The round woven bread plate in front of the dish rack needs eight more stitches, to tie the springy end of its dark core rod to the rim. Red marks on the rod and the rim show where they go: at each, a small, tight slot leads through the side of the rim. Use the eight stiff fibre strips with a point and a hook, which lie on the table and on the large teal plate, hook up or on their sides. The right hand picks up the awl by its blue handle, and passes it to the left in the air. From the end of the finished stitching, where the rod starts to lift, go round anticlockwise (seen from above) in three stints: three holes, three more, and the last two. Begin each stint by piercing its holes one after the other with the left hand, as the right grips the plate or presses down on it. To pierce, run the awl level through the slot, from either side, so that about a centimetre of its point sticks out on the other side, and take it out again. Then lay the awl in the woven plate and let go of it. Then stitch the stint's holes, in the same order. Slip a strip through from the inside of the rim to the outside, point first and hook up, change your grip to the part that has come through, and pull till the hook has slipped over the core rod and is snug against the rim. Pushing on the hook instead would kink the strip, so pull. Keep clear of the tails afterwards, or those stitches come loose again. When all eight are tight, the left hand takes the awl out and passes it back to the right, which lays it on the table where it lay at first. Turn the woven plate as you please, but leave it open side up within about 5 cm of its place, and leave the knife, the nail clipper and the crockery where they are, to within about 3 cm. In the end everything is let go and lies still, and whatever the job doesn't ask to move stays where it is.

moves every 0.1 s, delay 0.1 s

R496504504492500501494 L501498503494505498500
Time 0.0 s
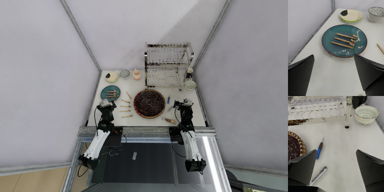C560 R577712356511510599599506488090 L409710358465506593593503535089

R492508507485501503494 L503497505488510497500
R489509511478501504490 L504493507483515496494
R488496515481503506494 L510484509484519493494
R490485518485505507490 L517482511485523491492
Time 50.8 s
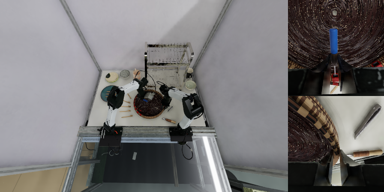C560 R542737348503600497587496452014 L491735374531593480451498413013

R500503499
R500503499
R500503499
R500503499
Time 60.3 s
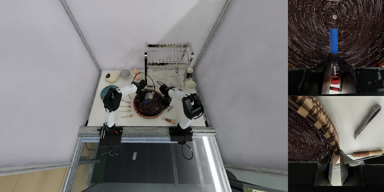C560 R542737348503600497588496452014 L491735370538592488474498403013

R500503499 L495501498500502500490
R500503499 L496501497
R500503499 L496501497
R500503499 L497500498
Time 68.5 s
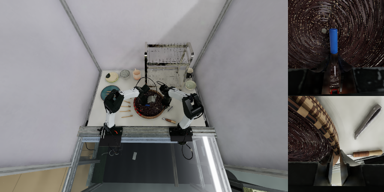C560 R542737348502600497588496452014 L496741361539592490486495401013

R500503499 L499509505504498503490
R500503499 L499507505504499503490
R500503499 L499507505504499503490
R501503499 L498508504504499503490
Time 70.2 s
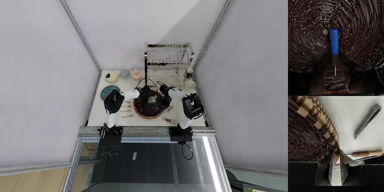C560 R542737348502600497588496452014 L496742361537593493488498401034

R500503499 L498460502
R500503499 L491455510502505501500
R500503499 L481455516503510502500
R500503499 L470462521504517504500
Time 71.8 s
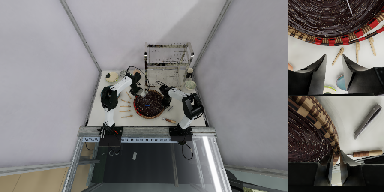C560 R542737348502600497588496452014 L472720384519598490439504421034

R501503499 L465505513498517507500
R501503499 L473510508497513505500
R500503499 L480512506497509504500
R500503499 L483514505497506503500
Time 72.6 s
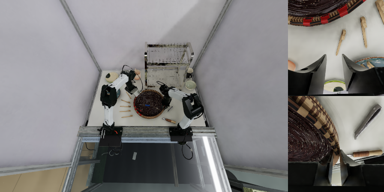C560 R542737348502600497588496452014 L461725391514599489428502431034

R501503499 L488516500496502502500
R501503499 L487516500496502502500
R501503499 L488514499496501502500
R500503499 L489512498496501502500
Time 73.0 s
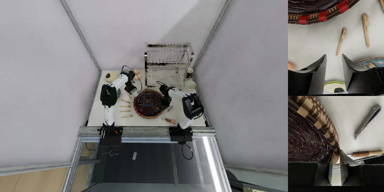C560 R542737348502600497588496452014 L460727392513599489428502431034

R500503499 L491510497496501502500
R500503499 L492509496496501502500
R500503499 L492509495496501502500
R500503499 L492509494495501502500
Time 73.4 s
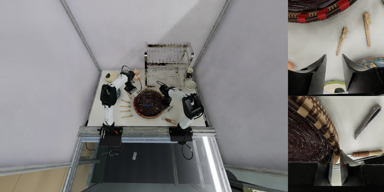C560 R542737348502600497588496452014 L460727393514599490427503431034

R500503499 L492508495496501502500
R500503499 L494505496497501502500
R501503499 L497501495
R501503499 L499499495
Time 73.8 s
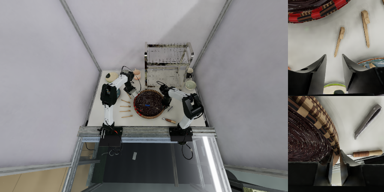C560 R542737348502600497588496452014 L458730393512598487427500432034

R501503499 L500499496
R500503499 L500499497
R500503499 L501499498
R500503499
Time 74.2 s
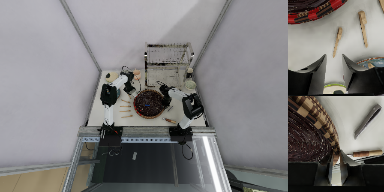C560 R542737348502600497588496452014 L457730392511598486427499432034

R500503499
R500503499
R500503499
R501503499
R501503499
R501503499
R500503499
R500503499
R500503499
R500503499
R500503499
R500503499
R501503499 L498509499500499500500
R501503499 L497519498
R500503499 L497518499
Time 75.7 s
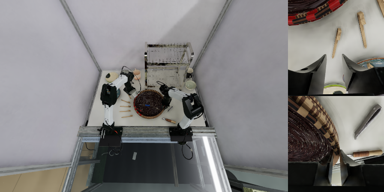C560 R542737348502600497588496452014 L456732390510598484427496432034

R500503499 L500517504502498499500
R500503499 L501515508504498498500
R501503499 L501513508504498498500
R500503499 L500514507503498499500
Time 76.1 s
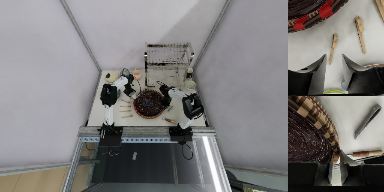C560 R542737348502600497588496452014 L456737388510598483427496432034

R500503499 L501512508503498499500
R500503499 L501510508503498499500
R500503499 L500511506
R501503499 L500512506
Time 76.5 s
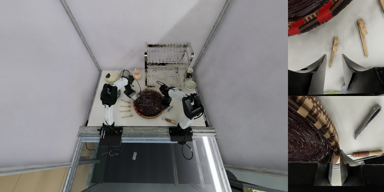C560 R542737348502600497588496452014 L456739389511598485427497432034

R501503499 L500512506
R501503499 L500514506
R500503499 L500515505
R500503499 L499516504
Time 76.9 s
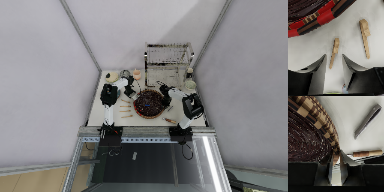C560 R542737348502600497588496452014 L456741389511598486427499432034

R500503499 L499514504
R500503499 L499511505
R500503499 L499508505
R500503499 L499507504
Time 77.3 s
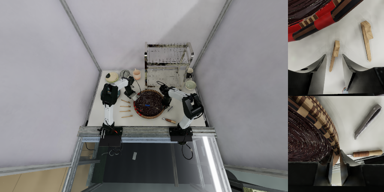C560 R542737348502600497588496452014 L456743389511598486427499432034

R501503499 L499507504
R501503499 L499507503
R501503499 L499504503
R500503499 L499503502
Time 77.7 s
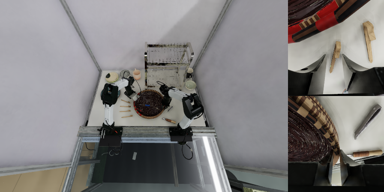C560 R542737348502600497588496452014 L456744390511598486427498432034

R500503499 L499503502
R500503499 L499502502500499500486
R500503499 L500502501500499500486
R500503499 L499502501500499500470
R500503499 L499501499499499500479
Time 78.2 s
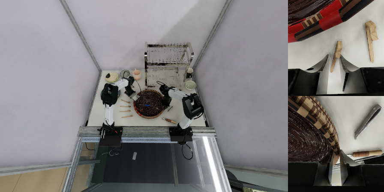C560 R542737348502600497588496452014 L457744390512598487427499431013

R500503499 L499501499499500500488
R501503499 L500501500499500500494
R501503499 L500501499499500500494
R501503499 L500501499499500500494
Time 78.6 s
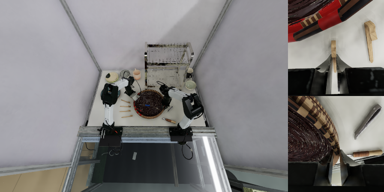C560 R542737348502600497588496452014 L456744390511598487428499431007

R500503499 L499490500
R500503499 L499478500
R500503499 L501465500
R500503499 L503452500
R500503499 L507446498
R500503499 L509443493
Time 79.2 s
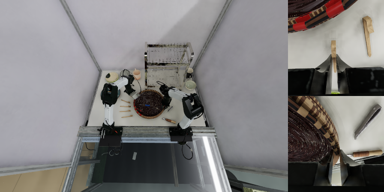C560 R542737348502600497588496452014 L457738391511598486428498431007

R501503499 L520445487500500499494
R501503499 L530448482
R500503499 L528458482
R500503499 L533465480502499498494
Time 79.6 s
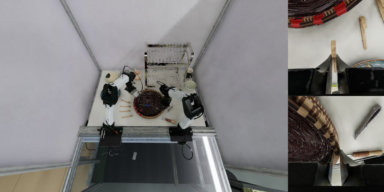C560 R542737348502600497588496452014 L463728389510598484428496431007

R500503499 L535470481502497498494
R501503499 L540470482502496497494
R500503499 L546469482503496496494
R500503499 L550472480503497496494
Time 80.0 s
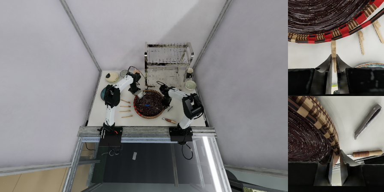C560 R542737348502600497588496452014 L472725384509599485429496429007

R500503499 L548478479501496497494
R501503500 L547484479500496497494
R501503499 L547491480499496497494
R500503499 L542497480498496498494
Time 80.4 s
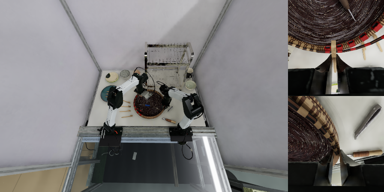C560 R542737348502600497588496452014 L486721379510599488430499428007

R500503499 L539507481498497498494
R500503499 L535512483498497497494
R501503499 L531514486499498497494
R500503499 L527512491500498496494
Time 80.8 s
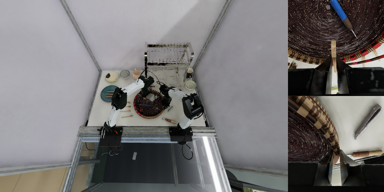C560 R542737348502600497588496452014 L495726374508599487432496427007

R500503499 L520513494500499496494
R500503499 L515513497500500496494
R501503499 L511513497499500496494
R501503499 L510511497499501496494
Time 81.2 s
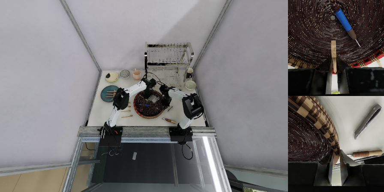C560 R542737348502600497588496452014 L498730373509599488433497426007

R500503499 L508508498499501496494
R500503499 L506505499499501496494
R500503499 L505504500499501496494
R500503499 L503504500499502497494
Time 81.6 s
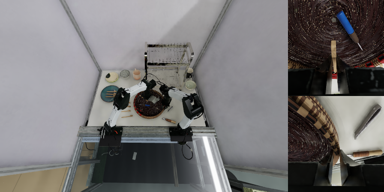C560 R542737348502600497588496452014 L498734373509599488433497426007

R500503499 L502504501499502497494
R500503499 L502503501499502497494
R501503499 L503501500499502497494
R501503499 L505499499499502497494
